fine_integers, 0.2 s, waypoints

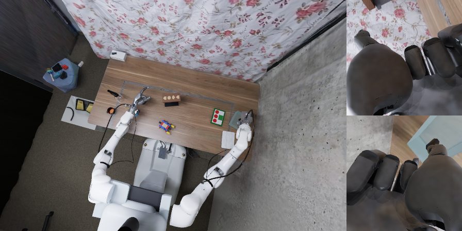R 655 -574 129, 1 -31 -95, -95 30 -10, 29, tips -27 -150 234, -25 -187 233, 0 -139 141, 17 -145 132, 34 -150 121. L 661 201 156, 43 -90 10, 84 36 -40, 97, tips -55 117 234, -58 232 229, -8 139 139, 10 147 132, 30 150 125. Camera 310 -83 1305, 19 5 -98, 25 -97 0
65535,-57372,12899,17144,-23817,3881,2929,-2694,-15045,23423,-2486,-18692,23313,-34,-13897,14137,1741,-14460,13162,3402,-14978,12117,66143,20126,15583,5538,15017,-12282,9698,-5524,11684,23405,-5802,23204,22946,-839,13909,13939,987,14668,13249,3011,14965,12488

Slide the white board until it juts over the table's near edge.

64407,-57569,13316,17443,-23566,3836,4193,-2796,-14793,23493,-2580,-19007,23386,-34,-13897,14137,1741,-14460,13162,3402,-14978,12117,66143,20126,15583,5538,15017,-12282,9700,-5524,11684,23405,-5802,23204,22946,-839,13908,13940,987,14668,13249,3011,14966,12488
